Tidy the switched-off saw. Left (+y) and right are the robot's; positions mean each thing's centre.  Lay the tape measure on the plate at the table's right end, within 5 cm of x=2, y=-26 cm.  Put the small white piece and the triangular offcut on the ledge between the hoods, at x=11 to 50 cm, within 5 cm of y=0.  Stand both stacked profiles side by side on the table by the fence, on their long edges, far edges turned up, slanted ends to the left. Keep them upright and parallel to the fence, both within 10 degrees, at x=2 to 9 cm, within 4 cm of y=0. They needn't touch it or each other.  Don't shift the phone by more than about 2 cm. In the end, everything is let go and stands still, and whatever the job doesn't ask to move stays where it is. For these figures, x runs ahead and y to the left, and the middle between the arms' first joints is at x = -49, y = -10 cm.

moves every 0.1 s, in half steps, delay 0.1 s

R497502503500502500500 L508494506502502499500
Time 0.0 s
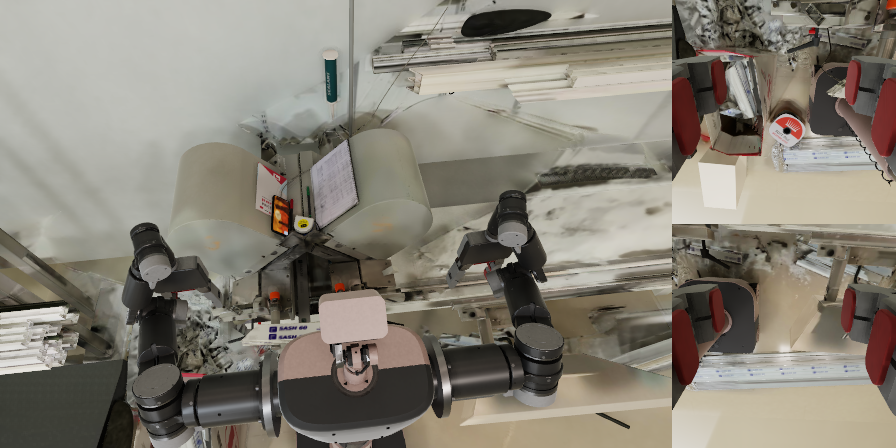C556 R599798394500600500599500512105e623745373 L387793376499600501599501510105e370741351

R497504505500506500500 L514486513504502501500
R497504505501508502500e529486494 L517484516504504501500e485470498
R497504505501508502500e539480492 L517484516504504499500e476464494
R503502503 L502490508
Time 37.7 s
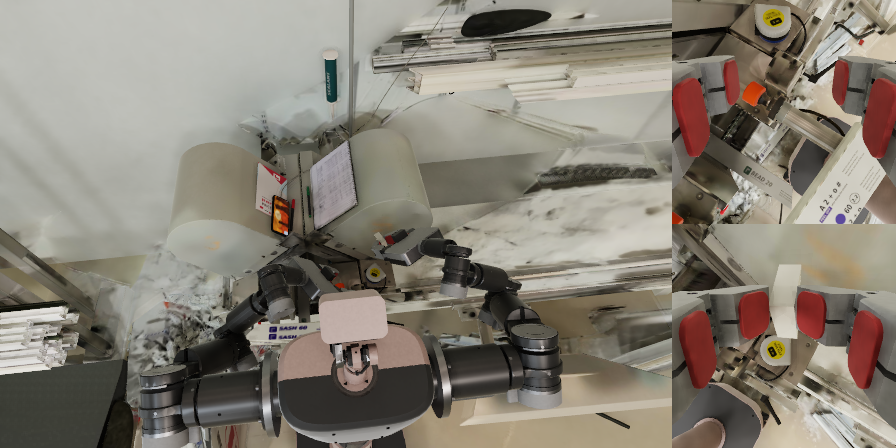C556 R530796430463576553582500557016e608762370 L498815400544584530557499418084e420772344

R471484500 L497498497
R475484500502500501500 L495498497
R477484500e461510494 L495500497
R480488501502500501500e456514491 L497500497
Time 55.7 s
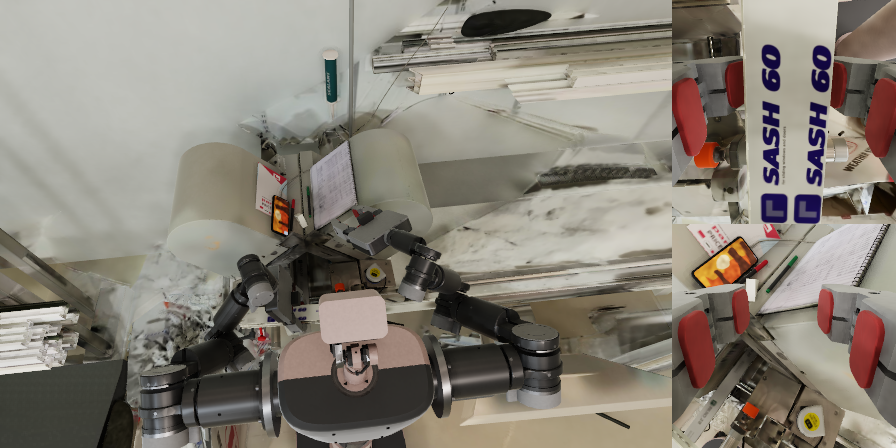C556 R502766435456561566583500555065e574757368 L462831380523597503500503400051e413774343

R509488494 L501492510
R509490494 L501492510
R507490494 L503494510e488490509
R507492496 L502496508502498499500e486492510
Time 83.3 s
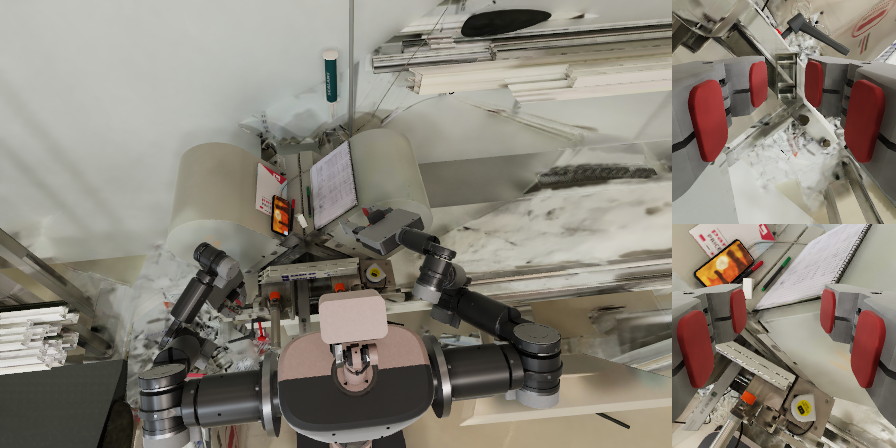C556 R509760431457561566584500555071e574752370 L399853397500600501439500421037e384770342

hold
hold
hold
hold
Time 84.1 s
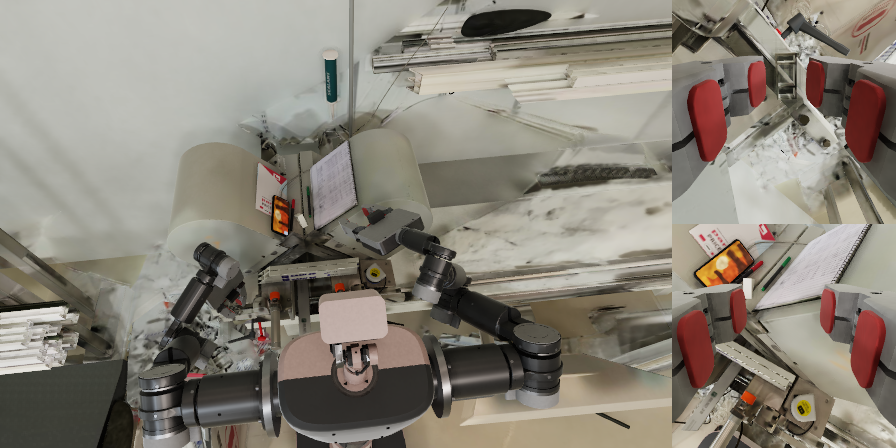C556 R509760431457561566584500555071e574752370 L399853397500600501439500421041e384770342

hold
hold
L498502501
L498504501
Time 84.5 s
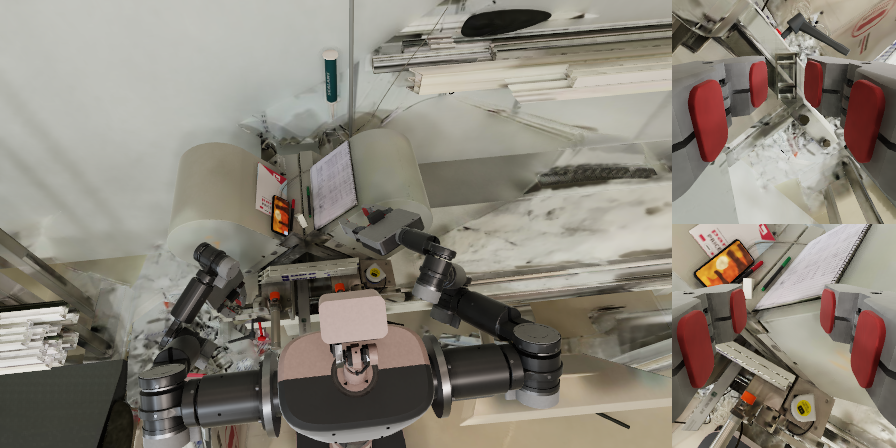C556 R509760431457561566584500555071e574752370 L399853397500600501439500421039e384770342

L501504502500498500500
L499504502
L498504501
L498504501
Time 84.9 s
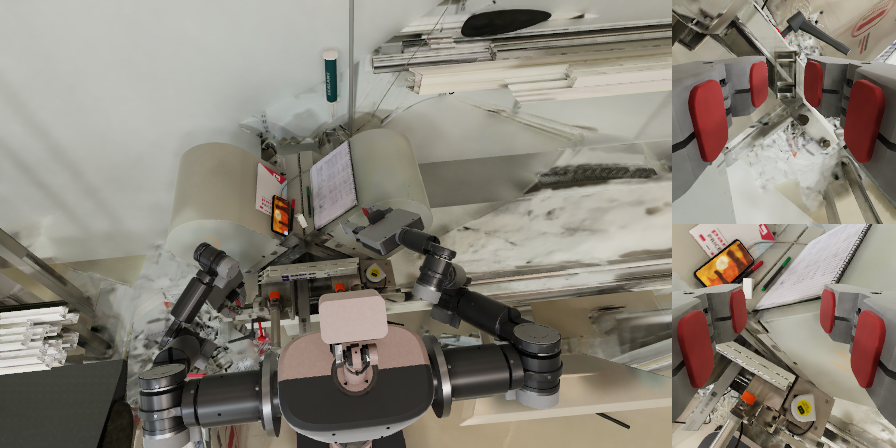C556 R509760431457561566584500555071e574752370 L399854398499600500440500420036e384770342

L498506501499498498505
L498506501
L498504501
L500504500
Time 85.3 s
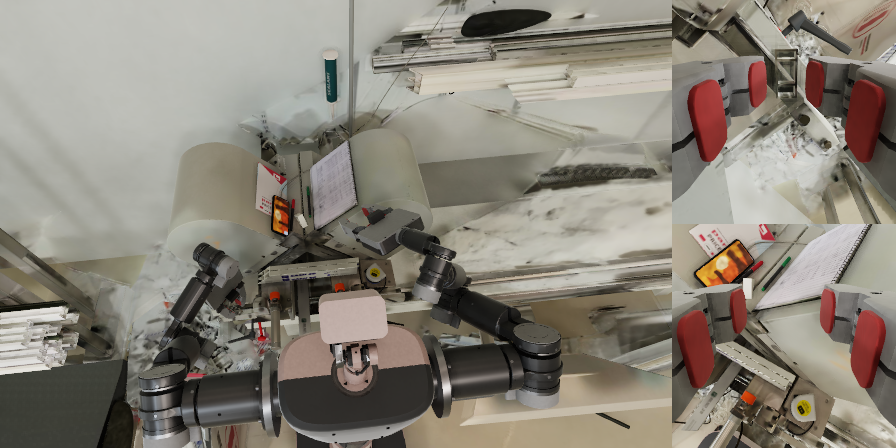C556 R509760431457561566584500555071e574752370 L398855398500600500440500420038e384770342

L500506500
L500506500
L499504498
L498504499
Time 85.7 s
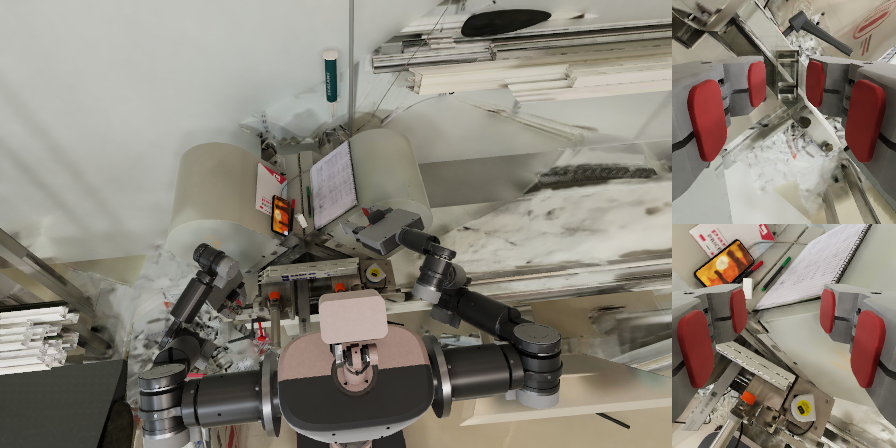C556 R509760431457561566584500555071e574752370 L398856398500600500440500420040e384771342

L500506500
L500504500
L500504500498500501505
L500506500
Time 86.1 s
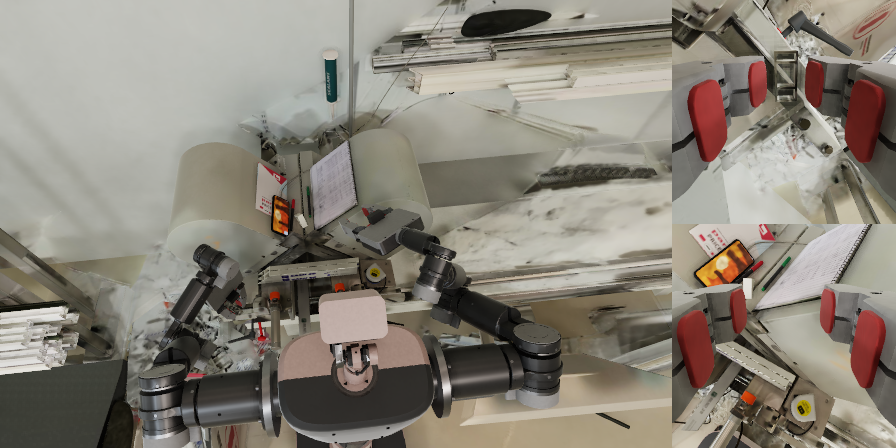C556 R509760431457561566584500555071e574752370 L398858397500600499441499420041e384771342

L501504502
L500504500
L500504500
L500504500
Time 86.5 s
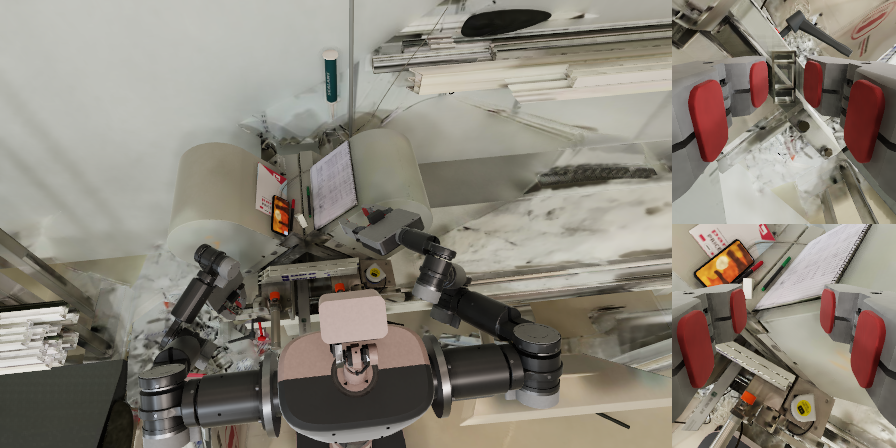C556 R509760431457561566584500555071e574752370 L398858398500600499440499420038e384771342

L498504501
L498504501
L500504500
hold
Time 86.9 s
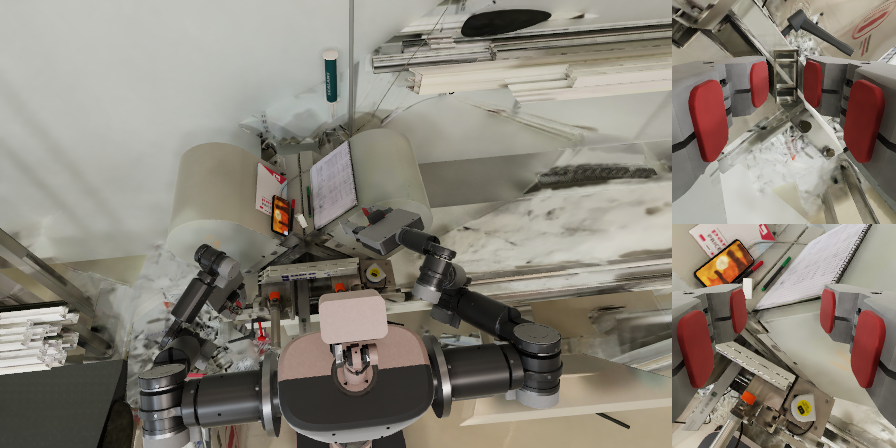C556 R509760431457561566584500555071e574752370 L398859398500600499440500420036e384771342

L500502500
L500504500
hold
L499502498
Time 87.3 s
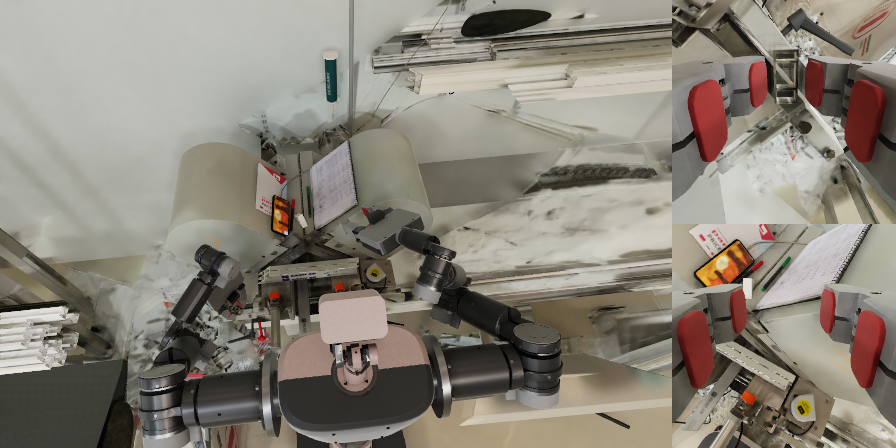C556 R509760431457561566584500555071e574752370 L398859398500600499440500420037e384771342

L499504498
L500504500
hold
L499504498
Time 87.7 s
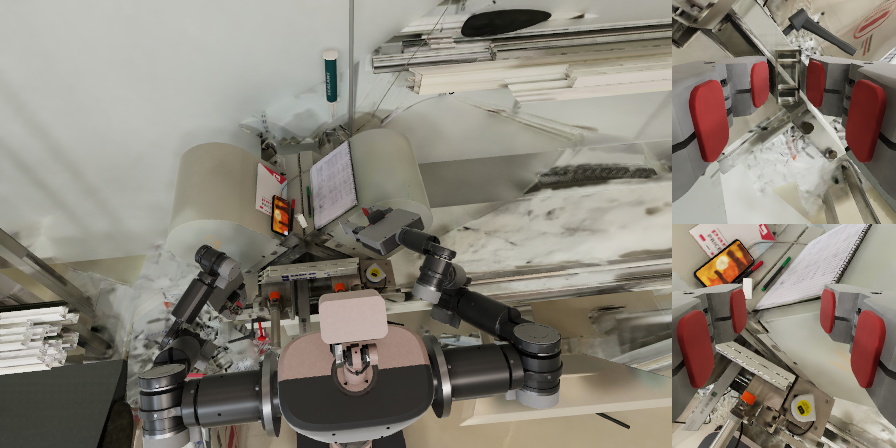C556 R509760431457561566584500555071e574752370 L398859398500600500440500420038e384771342

L500500500
L500500500
L501498502
L500496500
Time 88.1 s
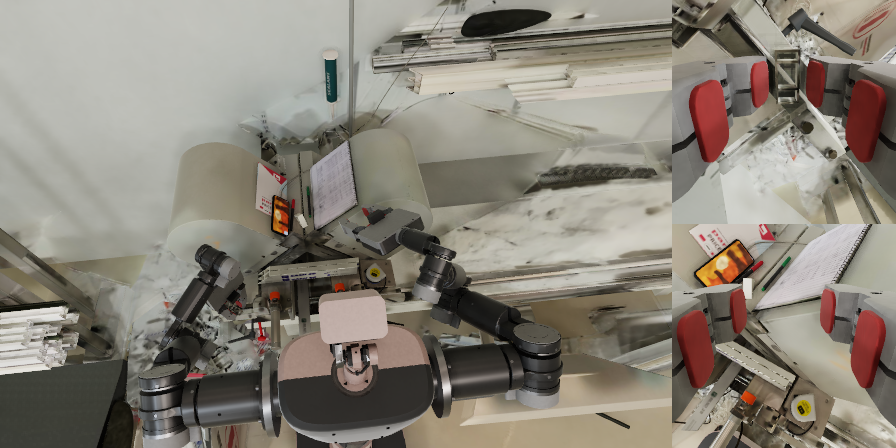C556 R509760431457561566584500555071e574752370 L398859398500600499440500420039e384771342

hold
hold
L500502500502500499494
L500502500502500499494
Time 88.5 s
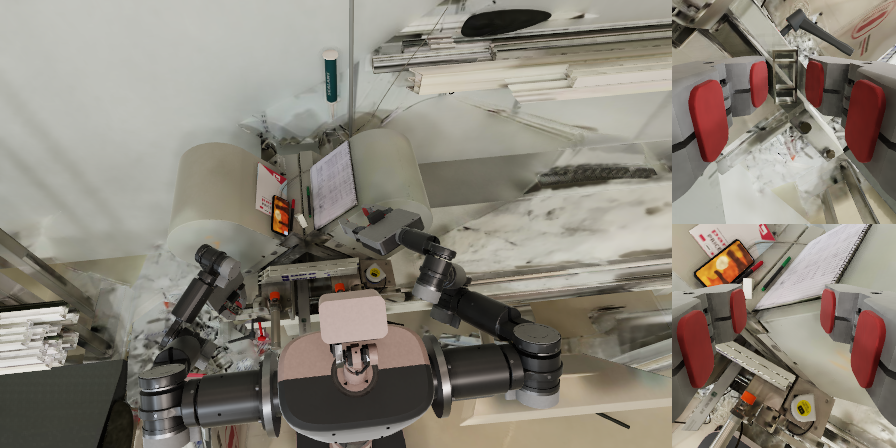C556 R509760431457561566584500555071e574752370 L399859398500600500440500420031e384771342

L500504500500500500493
L500504500
L500504500
L500504500500500500491
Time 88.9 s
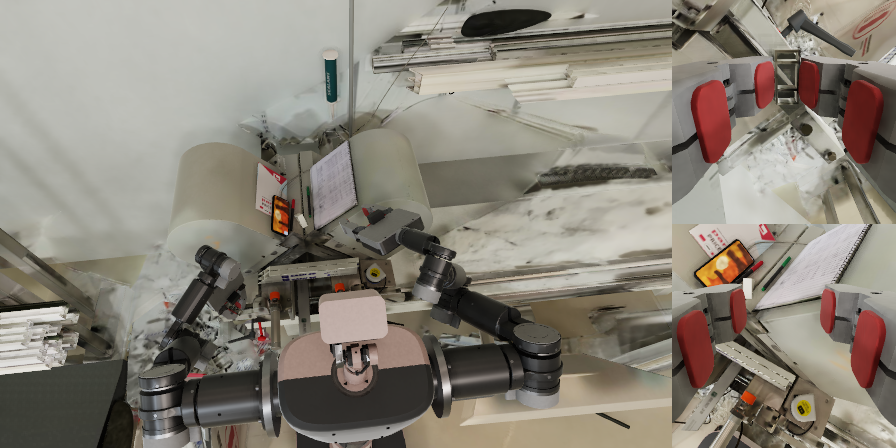C556 R509760431457561566584500555071e574752370 L398860398500600500440500420025e384771342

L500502500500500500493
L498504501
hold
hold
